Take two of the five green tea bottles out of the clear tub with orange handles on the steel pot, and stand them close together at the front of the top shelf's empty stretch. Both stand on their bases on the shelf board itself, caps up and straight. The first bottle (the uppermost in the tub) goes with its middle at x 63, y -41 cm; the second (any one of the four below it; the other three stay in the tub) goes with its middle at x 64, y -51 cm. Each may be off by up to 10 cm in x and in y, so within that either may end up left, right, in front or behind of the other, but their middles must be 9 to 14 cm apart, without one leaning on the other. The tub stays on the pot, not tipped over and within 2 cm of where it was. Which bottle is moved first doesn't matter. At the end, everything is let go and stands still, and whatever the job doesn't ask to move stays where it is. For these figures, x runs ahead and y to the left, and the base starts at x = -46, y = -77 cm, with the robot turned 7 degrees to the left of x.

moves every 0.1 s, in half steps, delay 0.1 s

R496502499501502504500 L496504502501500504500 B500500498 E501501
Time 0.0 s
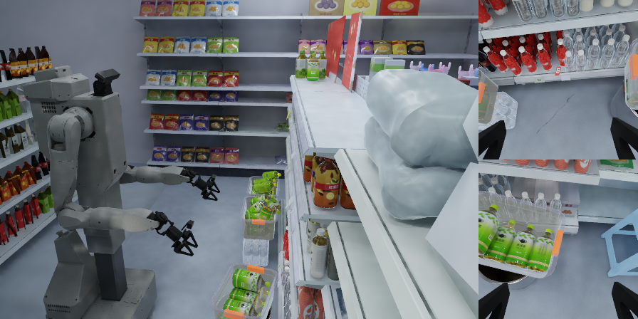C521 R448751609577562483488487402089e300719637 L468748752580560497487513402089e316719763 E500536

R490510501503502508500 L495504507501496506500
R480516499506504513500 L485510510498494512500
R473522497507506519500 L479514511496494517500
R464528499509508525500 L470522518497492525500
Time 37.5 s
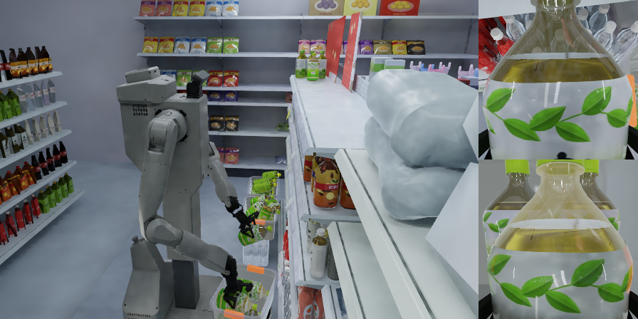C521 R496832618518598493467499406087e405713598 L524795717561578484475500403087e443694805 E500536

R527424503501500494490 L502490500497500496490
R520418501501500494490 L502478500497500494490
R521410503501500492490e460492491 L502470500497500492490
R521436503501500492490e474498499 L502480500e485500506
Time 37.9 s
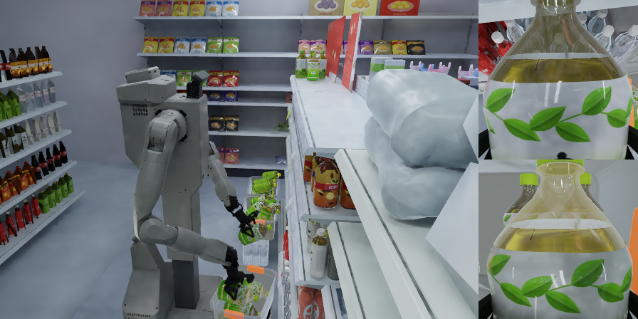C521 R497819619519598493467500406087e399711594 L524792717563576484476499403087e442694806 E500536

R525422503498496484490 L506450499496502486490e478492515
R526396515501494476490 L504418499495502478490
R535370522501490464490 L499388492490504471490
R541366509496490456490e444472471 L503380496490504469490
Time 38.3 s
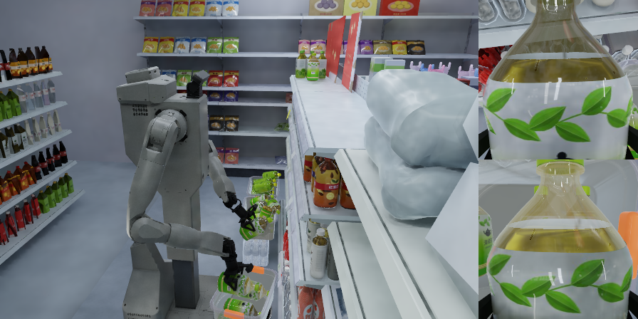C521 R498805621528596494469503405087e391708591 L525780717571568481475499403087e439691810 E500536

R541368503494490456490e444472473 L510378503492502467490
R534370510496492456490 L513378504492502467490e470472530
R532370526502488455490 L510376501492502467490e465476527
R535366520500488454490 L503376496490502467490
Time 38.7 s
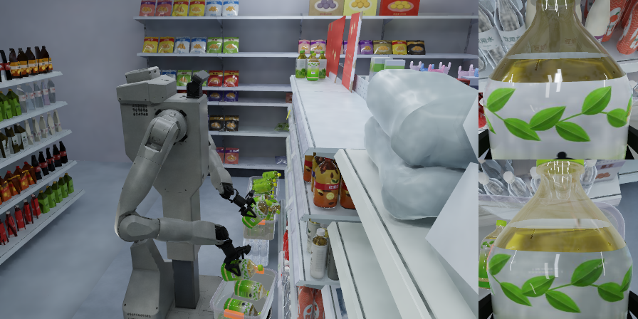C521 R503784622552585494477507403087e381702585 L528757718584550478474500403087e437684817 E500536

R540362511498490454490e468470470 L494380489490506469490
R541358509496490452490e471474476 L501380494490506469490
R540356515498490452490 L510372499492504467490e470482518
R537356523502488451490 L514368500491502465490e465488511
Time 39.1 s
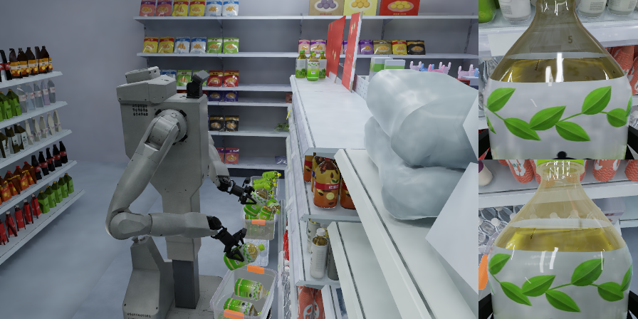C521 R507763624572569496487509401087e375695578 L528735717591531473472499404087e433678822 E500536

R537354519500488452490 L503368496489502465490
R538350513497490450490 L492374487488506467490
R540346515499490450490 L496378488490506467490e477492507
R539342519501488447490e494486485 L508370499491504465490e472500502
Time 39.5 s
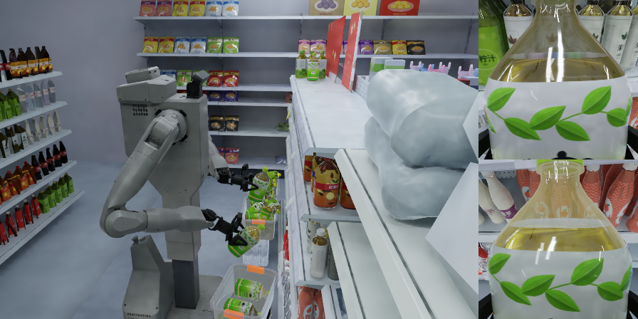C521 R511740627588547503498510400087e372690573 L531708716595506470470500405087e429675824 E500536

R537342517499488448490e494490489 L506368497489502465490
R534342516499490448490 L496376488490506471490
R531340520501490449490 L501376490493506479490e490498503
R531336520501488447490 L512366496495506480490e492496503
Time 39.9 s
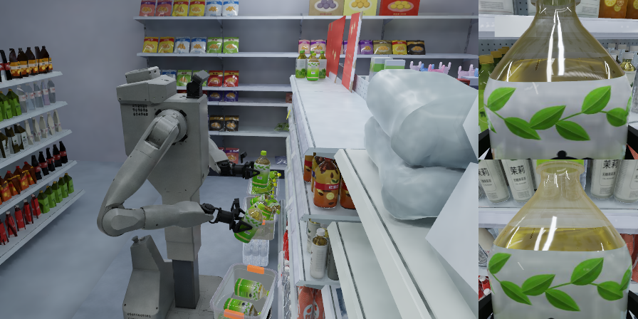C521 R515720630597523509507507401087e372688570 L533685716594487468468501405087e427674826 E500536

R532330516501488445490 L512368496494504489490
R531330518501488443490 L507382489497508496490
R529328518501488447490e522512497 L509376491501510496490
R525328521501488449490e526516501 L514360496501508492490e526486511
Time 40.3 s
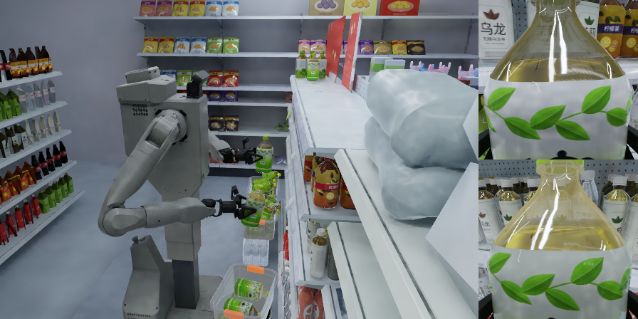C521 R519701632599501515515503401087e374687567 L536666716593485467467499406087e429671827 E500536

R523326523503488459490 L513358494501508490490e522500501
R520324530504488469490 L509370493497508494490
R520320530503488477490 L509382493498508498490
R518318530503488479490 L514368496501508494490e552500495
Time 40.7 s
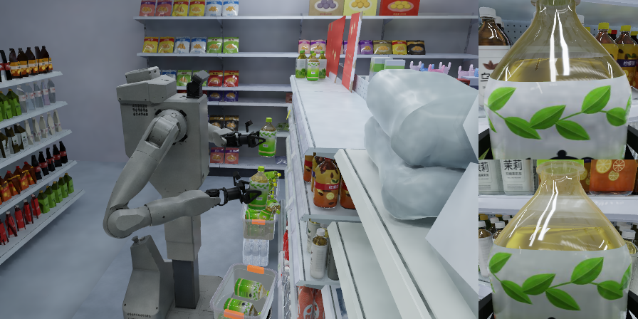C521 R524680636597489522522500402087e380689566 L540642716592485463463498407087e436669829 E500536

R516320532503488479490e569528501 L512362496501506490490e555510487
R514320532505488479490e578534508 L510372497497506490490
R510336527508490481490 L506412497497506494490
R505350524505490479490 L506436501499502492490
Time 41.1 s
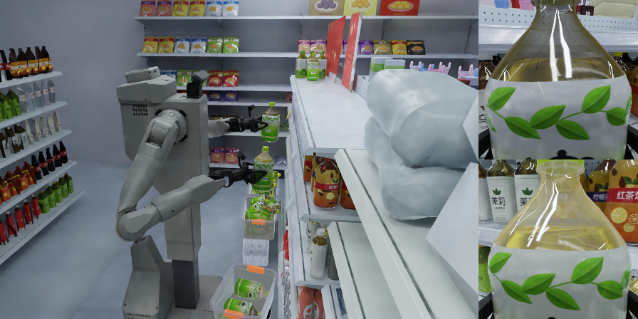C521 R529658642595488529529500404087e392693565 L543621715590484459459499409087e446668828 E500536

R502362518503492479490 L502458502499500494490e521510489
R498396512504494483490 L502476500e511514490
R494392513506496483490e554520515 L500482502
R496386515506494483490e567524521 L500486502
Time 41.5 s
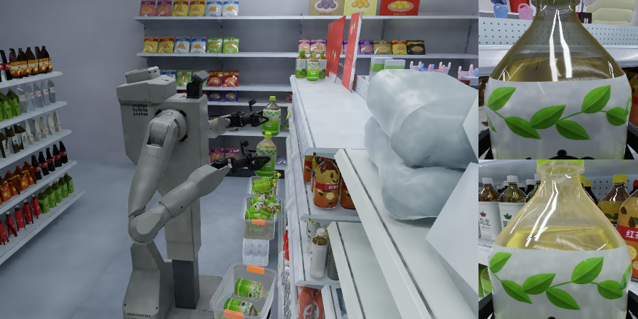C521 R532644645593487533534500406087e404696566 L543615715590484459458500409087e450669827 E500536

R498370518506492481490 L500488502
R493384509505496479490 L500488502
R491394507506498481490 L500490502
R491410509504496485490 L500492502
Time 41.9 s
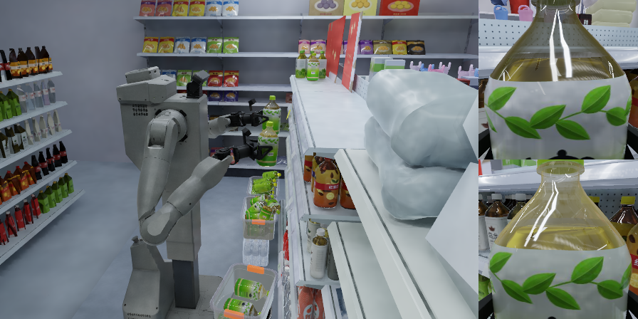C521 R534632648592486537537500407087e416699569 L543614715589483459458500409087e450669826 E500536

R493410511504496485490 L500494502
R491410507506498481490 L500496502
R489420506506498483490 Le497512494
R484432504506498485490 Le495514493
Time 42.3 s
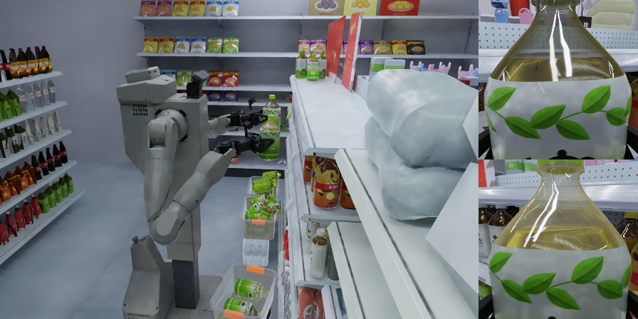C521 R535624650591486539539500408087e424700571 L543613716589482459458500409087e450669826 E500536

R484438502506498485490 L502504500
R486438500506498485490 L502506500
R486438500504498485490 L500504500
R486438500504500485490e530506514 L500504500
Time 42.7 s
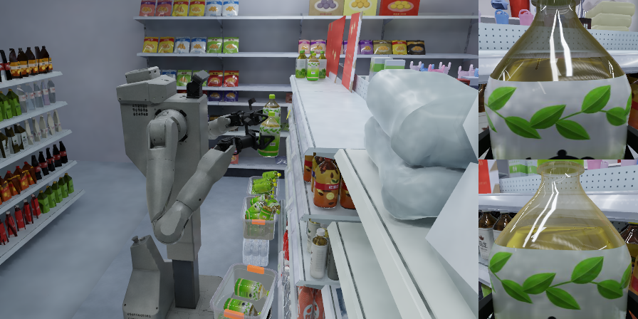C521 R536621651590486541541500409087e429700572 L543613715589481459458500409087e450670825 E500536

R486438500506500485490e530506514
R486442500506500485490
R484448498506500485490
R485456496506500485490
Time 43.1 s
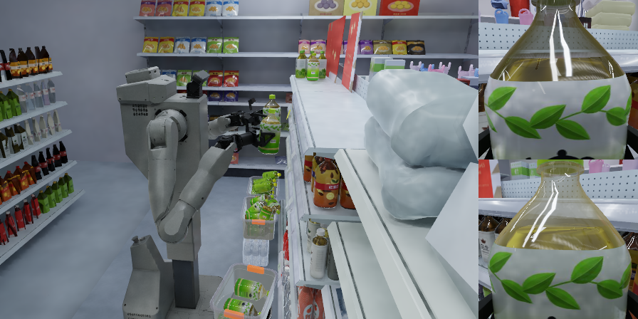C521 R536618652590486541542500409087e432700574 L543613715589482459458500409087e450671825 E500536

R483458496506502487490
R485458494506502487490
R483458496504500487490
R486466498504500487490
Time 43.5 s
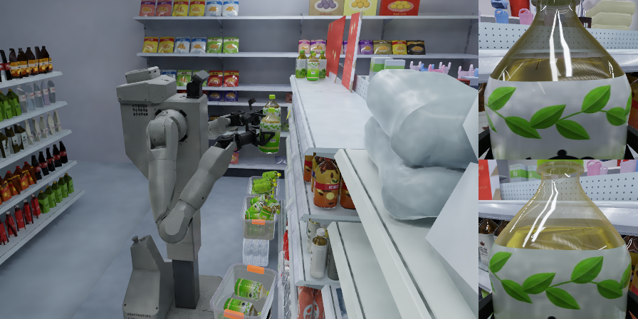C521 R536616651590484540541500409087e433700574 L543613715589482459458500409087e450671825 E500536

R492480499501500492490
R498496500
hold
hold
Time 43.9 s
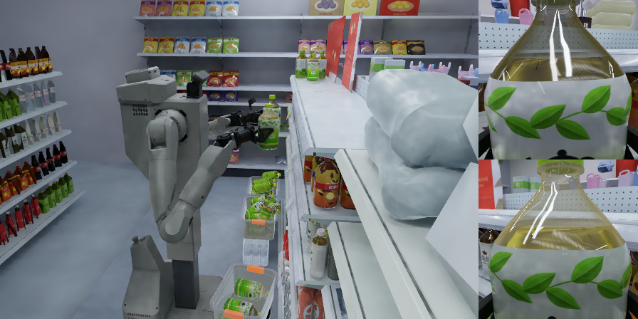C521 R534612651589479540541499409087e434700574 L543613715589482459458500409087e450671825 E500536

hold
R502490502 L500490502
R503478506 L502478502
R504450516 L502448502
R505428520 L501422504
R506400528 L501394506
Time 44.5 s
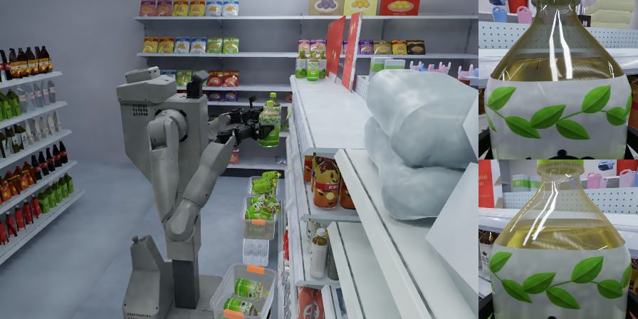C521 R535608653590481541541499409087e442699576 L544609715589484458457500410087e455670825 E500536

R506382531e658450536 L501380506499500494490e595492471
R511374535e674428538 L503374506e610484463
R513364541e688408546 L505360507e626470459
R520354546e696392561 L514346512e634446462
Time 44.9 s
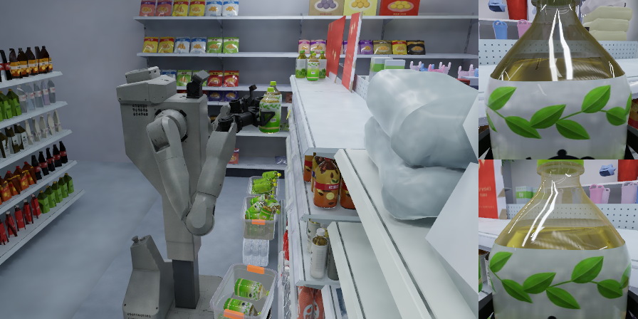C521 R536592658589480541541500409087e464693583 L544593716589483458457500410087e468667821 E500536

R525342553e701376570 L518334514e639420470
R520368546e661384541 L515362508e611422481
R535382554e643380528 L531372508e599418487
R552396558e625378516 L550380512e589418488
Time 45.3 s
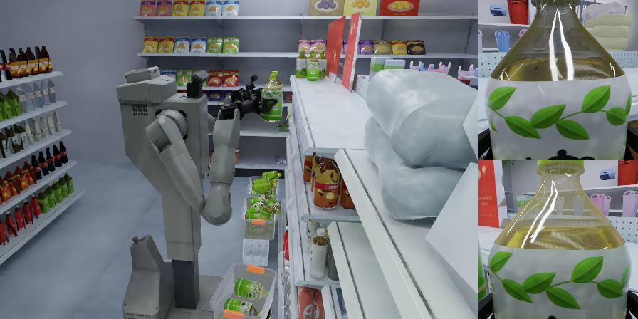C521 R538580662589479541542500409087e480684587 L546582716589482458457500410087e478663819 E500536

R555418551e599388501 L552396511e572424495
R569440549e575400490 L572420513e558438494
R581460546e557416486 L585442515e545456492
R588480541e541436491 L595462516e535474489
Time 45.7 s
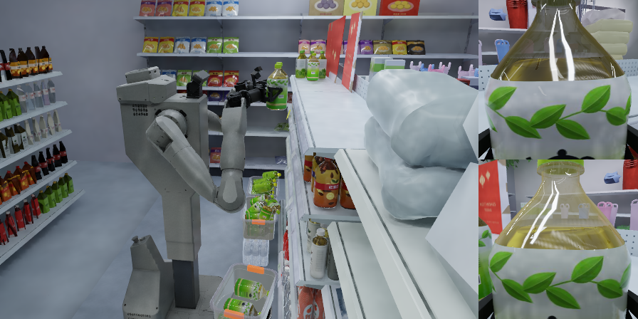C521 R546569671588479542543500410087e493671588 L553571716588482457456501410087e487655817 E500536

R558492515 L561482516
R551496505500506500490 L548496512
R557494517e516474502 L552500499
R571498531e523470509 L571502503
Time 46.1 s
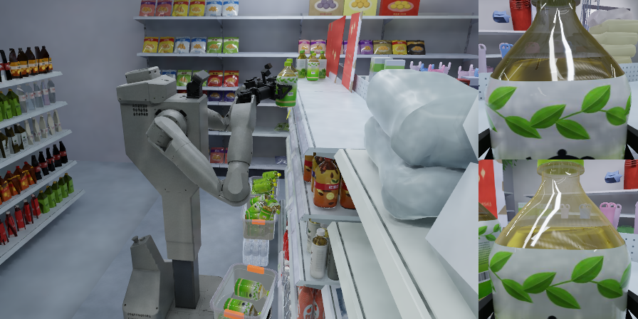C521 R557568677589479541542500409087e498663587 L565569717589482457457502410087e491653816 E500536

R553500519 L556496513
R550492512500506498490 L550490514
R557488519501506496490 L553490505
R571492531 L567494503
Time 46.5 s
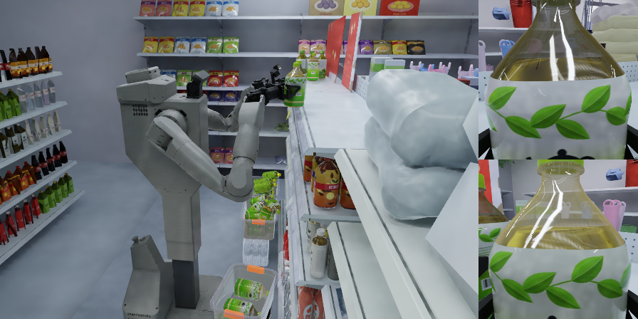C521 R568569682589480541542500409087e501660589 L576570718589482458458502409087e494653813 E500536

R551498520 L549496508
R548496516 L546494510
R558492515 L547492506
R567494517 L553496503
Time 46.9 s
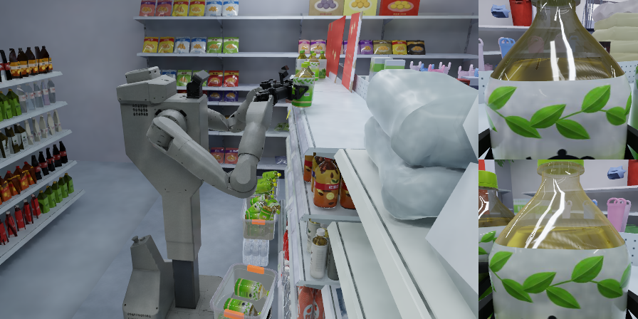C521 R579571688589480541542500409087e504658593 L587572718589483458458502409087e497654810 E500536

R560504514 L547504504e515512478
R549506508 L535502504e512512482
R540502501 L526502501
R530496496 L520502501
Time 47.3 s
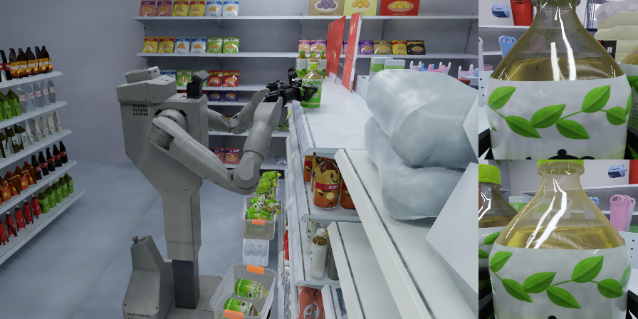C521 R591574692589481541542500409087e506656596 L596574717589483458458502409087e499655807 E500536

R521496493 L514502502
R515498494 L511500505
R513500494 L506498501
R515502492 L508502501
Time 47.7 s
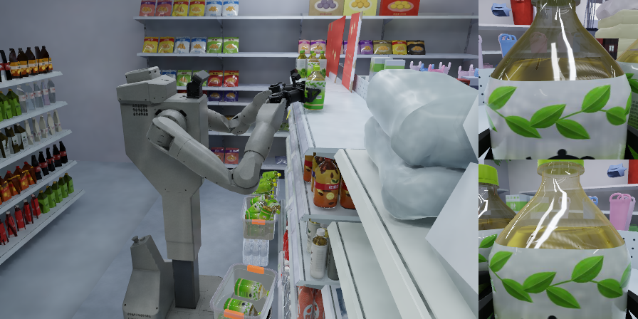C521 R593575692589480541541500409087e506656597 L598576718589483458458502409087e499656806 E500536

R513500490 L506500501
R511502489 L504504503
R509508491 L502510502
R507508491e495516505 L502512502
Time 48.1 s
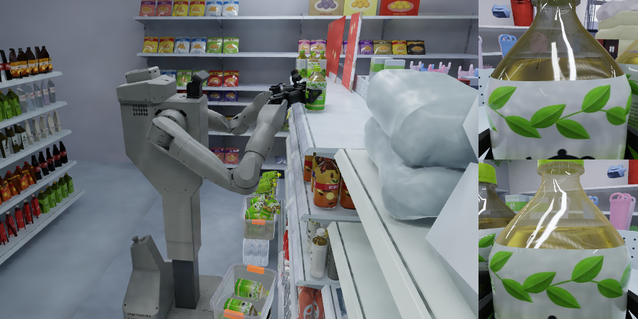C521 R594576692589479541541500409087e506656597 L599576718589481459458501409087e499656806 E500536

R507510491e495514505 L502512502
R507510493 L504514499
R505510495 L504512499
R505508495 L504512499
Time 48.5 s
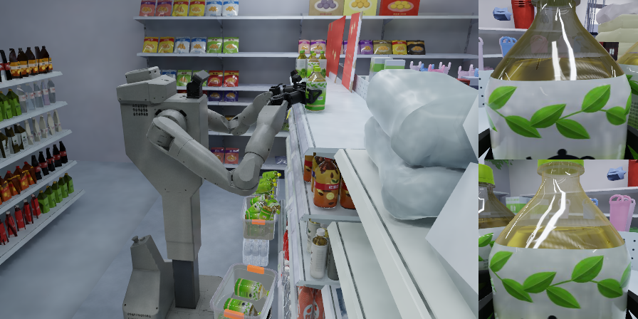C521 R594576692589478541542500409087e506658597 L598576718589480459458501409087e499657806 E500536

R507508495 L504512499
R507508495 L504512499
R507510495 L504512499
R505508495 L504512499
R505508495 L504510499
R505508495 L504510497
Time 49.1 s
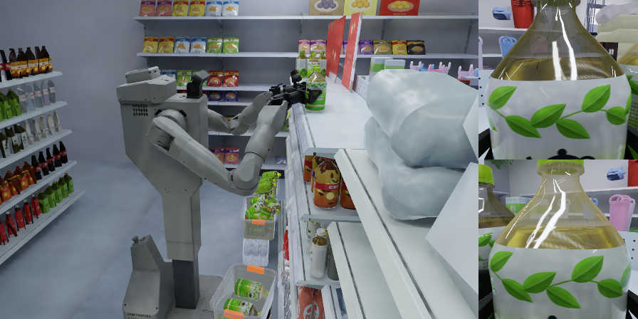C521 R594576692589478541542500409087e506658597 L598576718589480459458501409087e499657807 E500536

R505508495 L502510498
R505508495 L502508498
R504506497 L502508500
R502506500 L502508500
R502506500 L502508498
R502506500 L502506498
R500506500 L500506498
R500504500 L500506500
R500504500 L500506500
R500504502 L502504500
R500504502
R500504500
hold
R500504502
R500504502
R500504502500498500514 L500502500500500500514
hold
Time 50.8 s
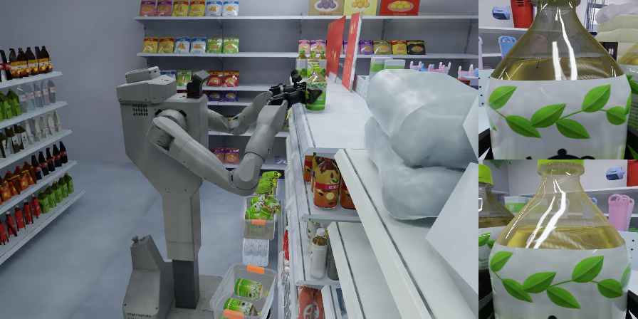C521 R595576692589478540541500409087e506658598 L598576718589480458458501409087e499656807 E500536

hold
R499502504
R499504504
R498504502
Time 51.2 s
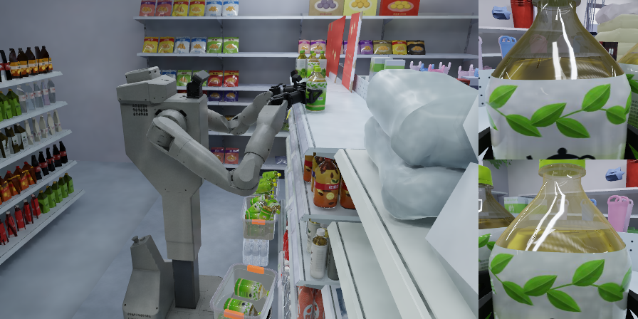C521 R595576691589478540541500409089e506658597 L598576718589480458458501409089e499656807 E500536

R499504504
R500506502
R498504500 L496500501
R496500499 L494496503
R485488494 L485488506
R474478489 L475476511
R462466485 L462464519
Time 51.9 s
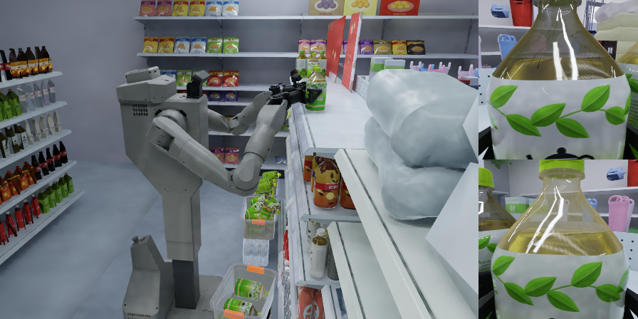C521 R593575691589479541541500409090e506658597 L597575718589481458457500410089e498656807 E500536

R455458482 L456460522
R445466477 L445468525
R436476474 L437476526
R449488480 L448488521e475502523
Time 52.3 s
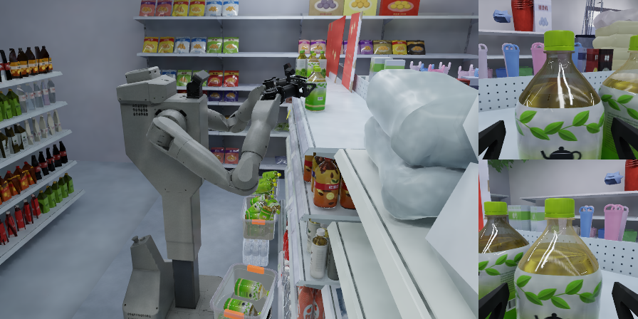C521 R582566686589477540541500409090e505656594 L586566724588479458457500410089e495653812 E500536

R457498481 L458500518e474504520
R461504483 L462502515
R462504485 L463504513
R468498486 L470500516
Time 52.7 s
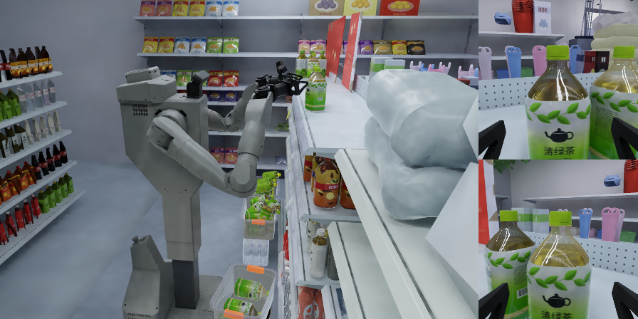C521 R575564682589477540541500409090e504657592 L579565727588480458457500410089e491653815 E500536

R474502489 L475500511
R481504492 L483504506
R485506496e495492480 L485504506
R487504496e497488478 L487502506
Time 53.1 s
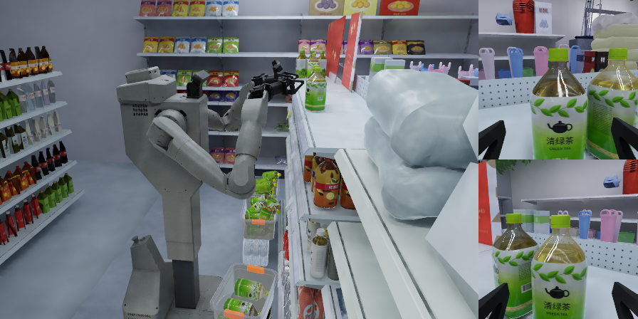C521 R570564680589477540541500409090e503658590 L574564729589480458457501410089e488652818 E500536

R487502492 L487502506
R485496492 L487502506e484492516
R485500496 L485500508e482490516
R490504499 L489500506
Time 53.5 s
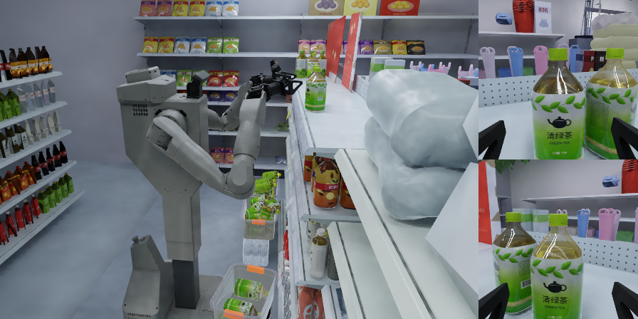C521 R568564679589477540541500409090e502656587 L572564730589481458457501410089e486651820 E500536

R494504501e499492490 L494500503
R498504500e501492490
hold
hold
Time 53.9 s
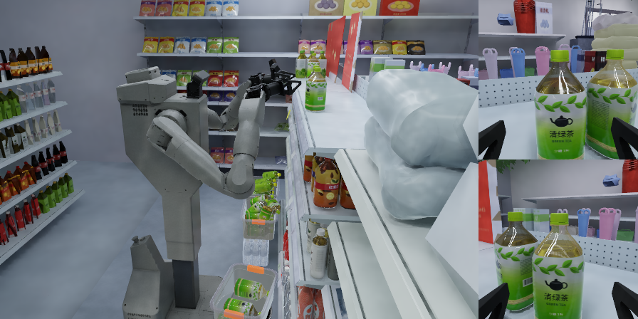C521 R567564678589478540541500409090e502656586 L571563731589480458458501409089e484650822 E500536

hold
hold
hold
hold
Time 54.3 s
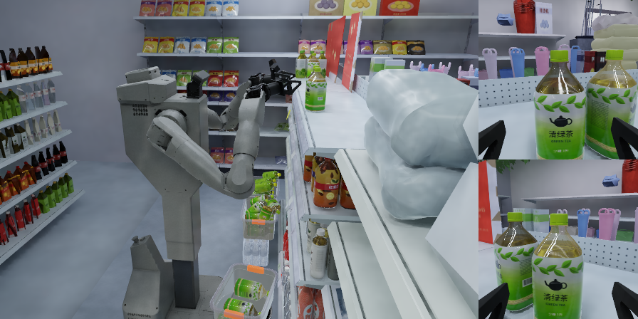C521 R567564678589478540541499409090e502655586 L571563731589480458458501409089e484650822 E500536

hold
hold
hold
hold
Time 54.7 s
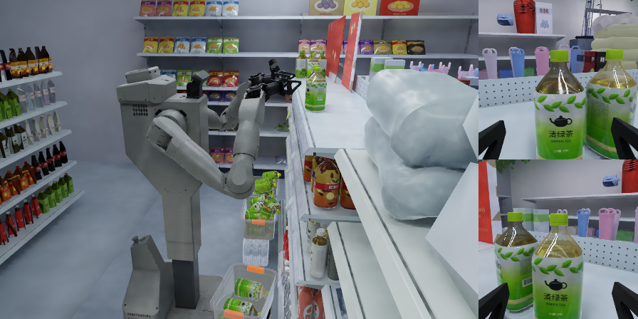C521 R567564678589478540541500409090e502655586 L571563731589480458458501409089e484650822 E500536

hold
hold
hold
hold
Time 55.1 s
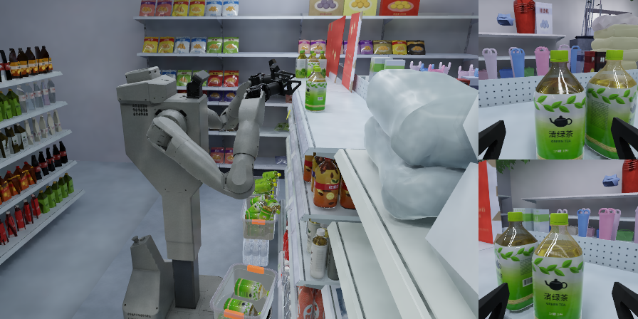C521 R567564678589478540541500409090e502655586 L571563731589480458458501409089e484650822 E500536

done
